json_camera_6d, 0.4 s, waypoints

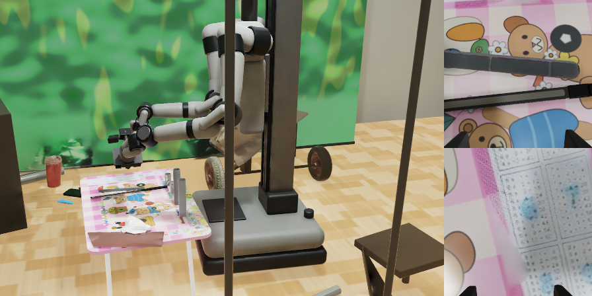R -386 69 2101, -33 90 29, -8 -34 94, 32. L -354 64 1905, -18 42 89, 97 -9 24, 45. Base. Camera 857, 0 -94 -34
{"right": {"position": [-0.386, 0.069, 2.101], "rotation": [-0.941, -0.288, -0.178, -0.075, -0.336, 0.939], "gripper": 0.032}, "left": {"position": [-0.354, 0.064, 1.905], "rotation": [-0.175, -0.905, 0.389, 0.968, -0.086, 0.236], "gripper": 0.045}, "base": [0.000, 0.000, 0.000]}

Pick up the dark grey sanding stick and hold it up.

{"right": {"position": [-0.386, 0.069, 2.102], "rotation": [-0.940, -0.287, -0.183, -0.079, -0.340, 0.937], "gripper": 0.033}, "left": {"position": [-0.355, 0.064, 1.905], "rotation": [-0.170, -0.907, 0.386, 0.968, -0.081, 0.237], "gripper": 0.044}, "base": [-0.013, 0.015, 0.017]}
